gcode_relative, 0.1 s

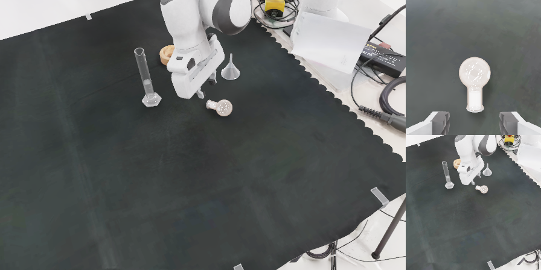R 467 101 82, -15 26 -95, 86 52 0, 47. Camera 750 701 748, -23 -54 -80, -89 45 -4

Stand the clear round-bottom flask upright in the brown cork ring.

G91 G1 X-0.7 Y2.2 Z-7.7 A0.0 B0.0 C0.0 S47.5
